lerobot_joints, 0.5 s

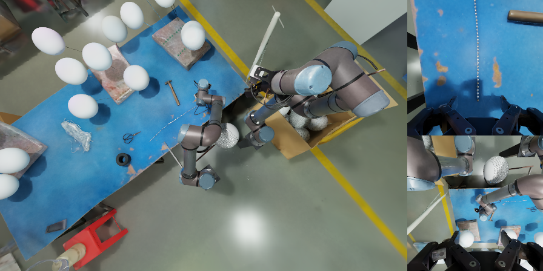R joints -2 -73 -33 -163 62 90, 263 -194 811, 48 -2 -88, 2 100 -1, 87. L joints 44 -47 84 -126 -90 52, 579 -134 71, -1 1 -100, 99 -14 -1, 88. Camera 134 157 1486, 12 -5 -99, -61 -79 -4
{"right_j1.pos": -2.0, "right_j2.pos": -73.5, "right_j3.pos": -33.4, "right_j4.pos": -162.7, "right_j5.pos": 61.9, "right_j6.pos": 89.9, "right_grip.pos": 100, "left_j1.pos": 43.5, "left_j2.pos": -47.3, "left_j3.pos": 84.1, "left_j4.pos": -126.2, "left_j5.pos": -89.6, "left_j6.pos": 52.1, "left_grip.pos": 100}

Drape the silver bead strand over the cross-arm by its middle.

{"right_j1.pos": -2.0, "right_j2.pos": -73.5, "right_j3.pos": -33.4, "right_j4.pos": -162.7, "right_j5.pos": 61.9, "right_j6.pos": 89.9, "right_grip.pos": 100, "left_j1.pos": 43.5, "left_j2.pos": -48.1, "left_j3.pos": 83.7, "left_j4.pos": -125.1, "left_j5.pos": -89.6, "left_j6.pos": 52.1, "left_grip.pos": 100}
